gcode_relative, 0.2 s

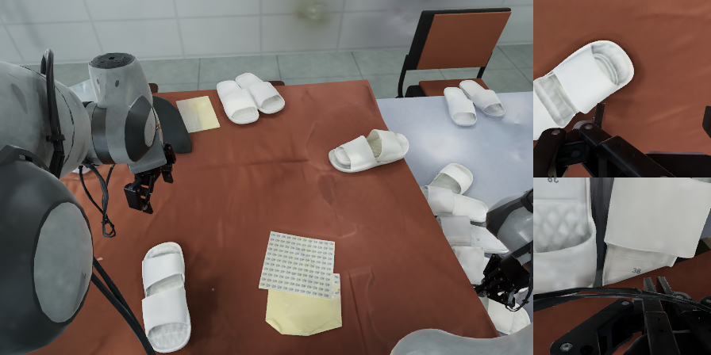R 320 -536 -26, 7 24 -97, -95 30 0, 7. L 504 215 194, 0 0 -100, 91 -41 0, 87. Camera -40 21 860, 66 -5 -75, -8 -100 0

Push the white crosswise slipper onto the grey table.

T1 G91 G1 X-0.4 Y-1.7 Z-11.9 A-0.2 B0.0 C0.0 S8.1
T2 G91 G1 X0.0 Y0.0 Z0.0 A0.0 B0.0 C0.0 S87.6
